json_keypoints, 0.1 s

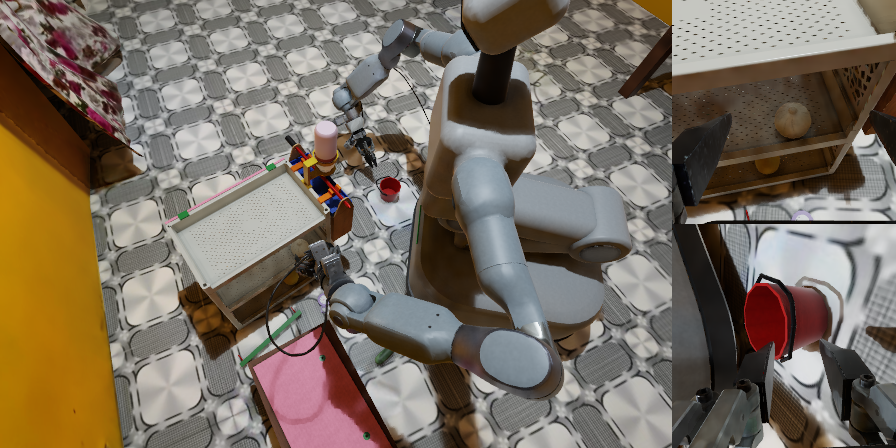R 233 -317 111, -54 56 -63, 51 -37 -78, 31. L 365 250 398, 50 -67 -56, -80 -60 0, 87. Camera 208 707 1366, 9 -49 -87, -98 -18 0
{"right": {"points": [297.8, -384.1, 186.4, 219.7, -307.3, 131.2, 245.9, -326.3, 91.4]}, "left": {"points": [306.0, 329.9, 465.2, 322.6, 218.2, 398.2, 408.3, 282.1, 398.2]}}

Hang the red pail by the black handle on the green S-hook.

{"right": {"points": [291.7, -372.4, 177.0, 215.6, -299.0, 117.0, 235.6, -313.1, 87.0]}, "left": {"points": [305.9, 330.2, 465.3, 322.1, 218.1, 398.4, 408.7, 282.6, 398.2]}}
